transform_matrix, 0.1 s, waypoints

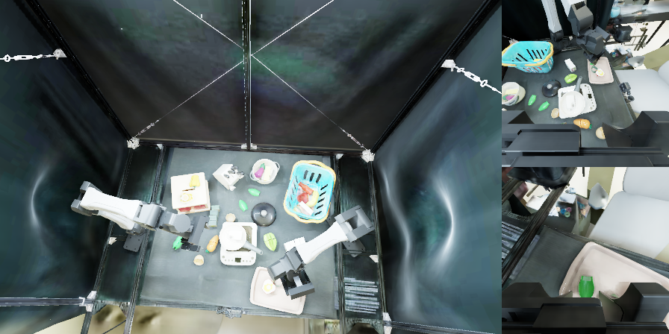R -208 -222 30, -55 -20 -81, -31 95 -2, 53. L -75 134 229, -16 -73 -67, -97 23 -2, 73. Camera -287 -57 1385, 40 2 -92, 3 -100 -1
right matrix: -0.771 -0.314 -0.554 -0.208 -0.242 0.949 -0.200 -0.222 0.589 -0.020 -0.808 0.030; gripper: 0.053
left matrix: -0.173 -0.973 -0.155 -0.075 -0.648 0.231 -0.725 0.134 0.741 -0.025 -0.671 0.229; gripper: 0.073

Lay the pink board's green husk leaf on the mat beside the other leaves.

right matrix: -0.773 -0.316 -0.550 -0.213 -0.250 0.949 -0.194 -0.222 0.583 -0.013 -0.812 0.030; gripper: 0.054
left matrix: -0.173 -0.973 -0.155 -0.075 -0.649 0.231 -0.725 0.134 0.741 -0.025 -0.671 0.229
